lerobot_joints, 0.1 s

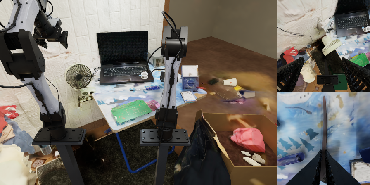R joints -10 114 73 -40 -1 -1, 386 -291 17, 16 -2 -99, -16 -99 -1, 11. L joints 11 77 99 -84 6 10, 275 270 317, 47 0 -88, 0 -100 0, 94. Camera -518 -122 625, 81 1 -59, 1 -100 0
{"right_j1.pos": -9.5, "right_j2.pos": 113.7, "right_j3.pos": 73.3, "right_j4.pos": -40.1, "right_j5.pos": -0.9, "right_j6.pos": -0.9, "right_grip.pos": 12, "left_j1.pos": 11.4, "left_j2.pos": 76.9, "left_j3.pos": 99.2, "left_j4.pos": -84.3, "left_j5.pos": 5.7, "left_j6.pos": 9.9, "left_grip.pos": 100}

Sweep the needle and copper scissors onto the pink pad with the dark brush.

{"right_j1.pos": -9.4, "right_j2.pos": 114.1, "right_j3.pos": 73.0, "right_j4.pos": -39.7, "right_j5.pos": -0.7, "right_j6.pos": -1.2, "right_grip.pos": 0, "left_j1.pos": 11.4, "left_j2.pos": 76.9, "left_j3.pos": 99.2, "left_j4.pos": -84.3, "left_j5.pos": 5.7, "left_j6.pos": 9.9, "left_grip.pos": 100}
